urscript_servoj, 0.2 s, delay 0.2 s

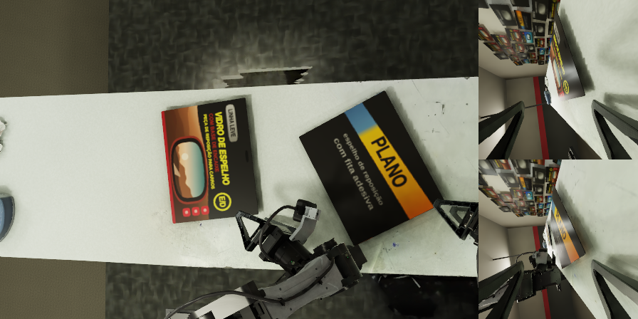R joints -16 89 20 12 -70 35, 264 -192 69, 44 85 -28, -13 -25 -96, 98. L joints -61 122 62 -82 -62 -56, 234 168 69, 59 76 -29, -17 -23 -96, 98. Camera 310 -209 1321, 3 31 -95, 1 -95 -31
servoj([-0.2826, 1.5453, 0.3420, 0.2114, -1.2299, 0.6149]) # right
rq_move(0) # right
servoj([-1.0570, 2.1288, 1.0760, -1.4275, -1.0860, -0.9768]) # left
rq_move(0) # left

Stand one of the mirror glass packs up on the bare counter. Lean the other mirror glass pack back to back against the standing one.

servoj([-0.2826, 1.5453, 0.3412, 0.2120, -1.2328, 0.6165]) # right
servoj([-1.0580, 2.1317, 1.0773, -1.4430, -1.0879, -0.9805]) # left
